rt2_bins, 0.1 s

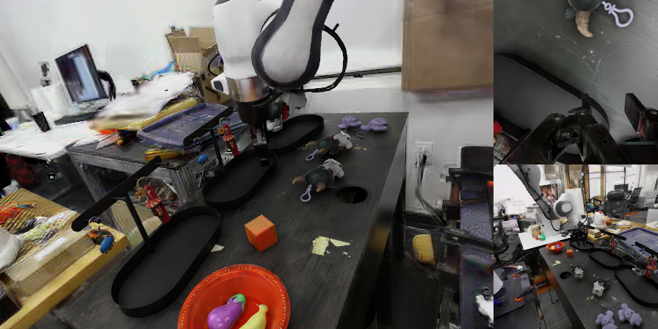R 584 20 135, 13 -17 -98, -47 86 -21, 40. Camera 243 539 449, 54 -70 -46, -84 -50 -22

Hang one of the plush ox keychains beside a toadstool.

0 122 127 124 125 134 140 139
